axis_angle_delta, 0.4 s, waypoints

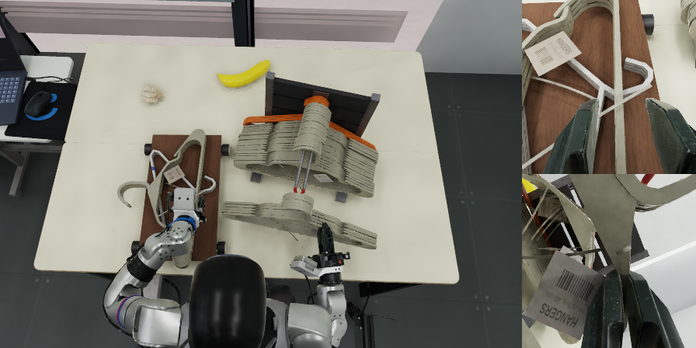R 219 -192 214, 98 10 16, -11 -39 91, 4. L 318 133 121, 82 -4 -57, -5 -100 0, 35. Camera -11 -45 1102, 38 0 -93, 1 -100 0

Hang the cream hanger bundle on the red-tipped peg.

right position: 7.4 -1.2 -2.4; rotation: 0.86 0.51 -0.05 2.9; gripper: 0.0
left position: 0.0 0.0 0.0; gripper: 3.6
